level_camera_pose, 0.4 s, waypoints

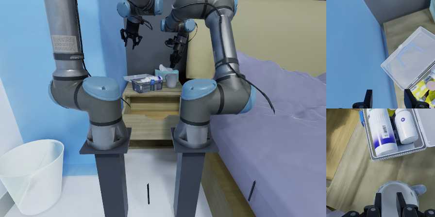R 75 211 1273, -29 94 -19, -43 4 90, 23. L -218 72 1179, -26 85 45, 94 32 -7, 47. Camera 375, 1 40 92, 100 -3 0
R519553568471594481457504590023 L445518545474585545594532493047

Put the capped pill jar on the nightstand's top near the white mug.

R508554564474595485463504593037 L449493539474585546594532493047
